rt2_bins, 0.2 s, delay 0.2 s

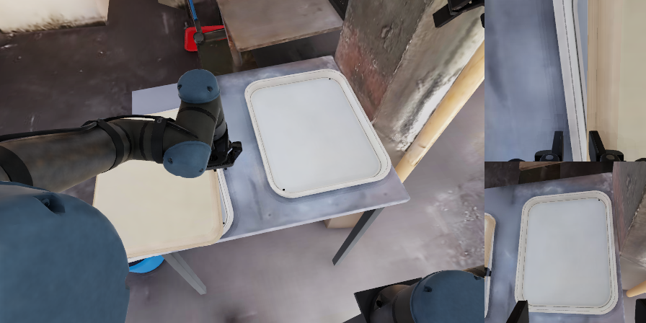R 349 -388 468, 50 19 -85, 4 -98 -20, 88. L 453 18 70, 8 0 -100, 6 100 0, 25. Camera -2 -2 723, 57 -6 -82, -19 -98 -7

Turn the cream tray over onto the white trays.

0 128 128 128 128 128 128 0 128 136 128 128 128 128 182
